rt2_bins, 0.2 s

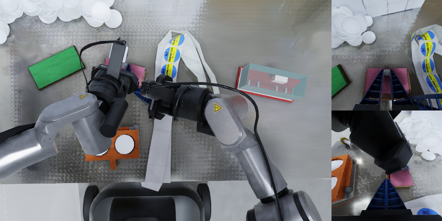R 414 22 27, 22 80 -56, 96 -26 0, 0. L 489 59 33, 62 -17 -76, -26 -97 0, 16. Camera 315 -28 839, 6 -4 -100, -1 -100 4

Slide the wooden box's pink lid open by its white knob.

0 128 128 128 128 128 128 255 142 125 128 128 128 128 255
